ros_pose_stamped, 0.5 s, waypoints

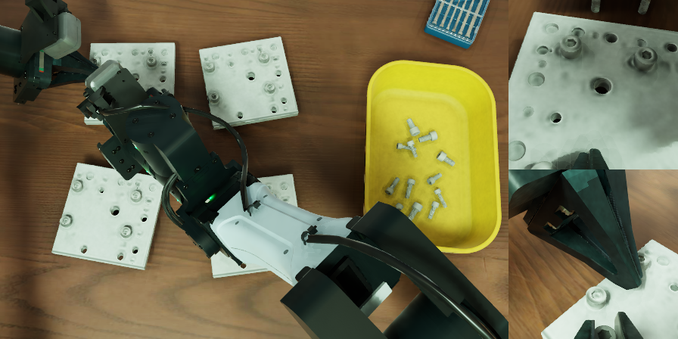R 429 170 75, 63 65 -42, 72 -70 -1, 9. L 483 206 48, 6 -80 -60, -99 -11 5, 0. Camera 142 4 712, 30 -2 -95, 0 -100 2
right_pose: {position: {x: 0.4291, y: 0.1703, z: 0.0754}, orientation: {x: -0.776, y: -0.326, z: -0.496, w: 0.212}}
right_gripper: {position: 0.0092}
left_pose: {position: {x: 0.4834, y: 0.2061, z: 0.0482}, orientation: {x: 0.675, y: -0.586, z: 0.317, w: 0.316}}
left_gripper: {position: 0.0000}

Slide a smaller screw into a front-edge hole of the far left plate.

right_pose: {position: {x: 0.4283, y: 0.1711, z: 0.0589}, orientation: {x: -0.780, y: -0.330, z: -0.489, w: 0.209}}
right_gripper: {position: 0.0028}
left_pose: {position: {x: 0.4779, y: 0.2092, z: 0.0326}, orientation: {x: 0.682, y: -0.589, z: 0.296, w: 0.315}}
